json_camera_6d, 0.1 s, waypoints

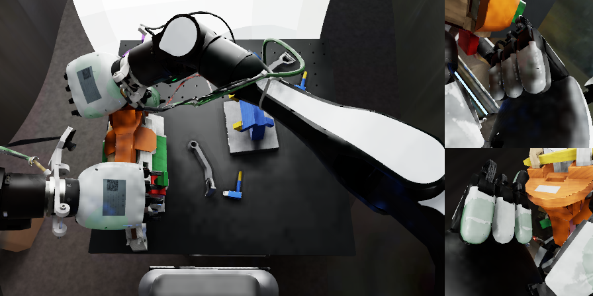R -177 -75 657, 0 52 86, 100 -6 3, 79, tips 37 123 70, 41 21 82, 23 76 1, 39 72 -12, 53 71 -25. L -160 98 609, 3 61 79, 100 -8 2, 18, tips 33 -95 75, 36 -55 81, 15 -76 10, 30 -76 -4, 44 -76 -15. Camera 700, -3 -39 -92
{"right": {"position": [-0.177, -0.075, 0.657], "rotation": [-0.063, -0.855, 0.514, 0.998, -0.055, 0.030], "gripper": 0.079, "thumb": [0.037, 0.123, 0.070], "index": [0.041, 0.021, 0.082], "middle": [0.023, 0.076, 0.001], "ring": [0.039, 0.072, -0.012], "little": [0.053, 0.071, -0.025]}, "left": {"position": [-0.160, 0.098, 0.609], "rotation": [-0.073, -0.788, 0.611, 0.997, -0.075, 0.023], "gripper": 0.018, "thumb": [0.033, -0.095, 0.075], "index": [0.036, -0.055, 0.081], "middle": [0.015, -0.076, 0.010], "ring": [0.030, -0.076, -0.004], "little": [0.044, -0.076, -0.015]}}

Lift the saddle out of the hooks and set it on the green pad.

{"right": {"position": [-0.178, -0.081, 0.644], "rotation": [-0.072, -0.852, 0.518, 0.997, -0.065, 0.031], "gripper": 0.084, "thumb": [0.037, 0.122, 0.070], "index": [0.041, 0.022, 0.082], "middle": [0.023, 0.076, 0.001], "ring": [0.039, 0.072, -0.012], "little": [0.053, 0.071, -0.025]}, "left": {"position": [-0.161, 0.093, 0.597], "rotation": [-0.066, -0.792, 0.607, 0.997, -0.070, 0.017], "gripper": 0.024, "thumb": [0.033, -0.094, 0.075], "index": [0.036, -0.055, 0.080], "middle": [0.015, -0.076, 0.010], "ring": [0.030, -0.076, -0.004], "little": [0.044, -0.076, -0.015]}}
